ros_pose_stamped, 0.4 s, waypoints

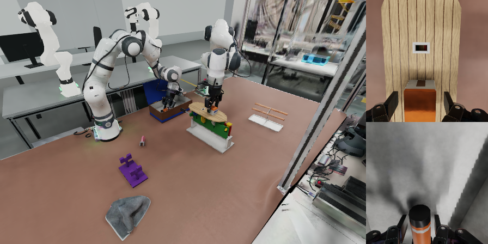R 30 -53 52, 10 -45 -89, 98 22 0, 42. L 464 11 228, 0 0 -100, -8 100 0, 68. Camera 1050 -716 775, -63 52 -58, 64 77 0
right_pose: {position: {x: 0.0297, y: -0.0529, z: 0.0521}, orientation: {x: 0.606, y: 0.759, z: -0.150, w: 0.185}}
right_gripper: {position: 0.0423}
left_pose: {position: {x: 0.4636, y: 0.0110, z: 0.2282}, orientation: {x: 0.039, y: -0.999, z: -0.001, w: 0.000}}
left_gripper: {position: 0.0681}

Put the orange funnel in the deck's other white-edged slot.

right_pose: {position: {x: 0.0298, y: -0.0533, z: 0.0534}, orientation: {x: 0.606, y: 0.759, z: -0.150, w: 0.185}}
right_gripper: {position: 0.0431}
left_pose: {position: {x: 0.4638, y: 0.0108, z: 0.2283}, orientation: {x: 0.039, y: -0.999, z: 0.000, w: 0.000}}
left_gripper: {position: 0.0678}
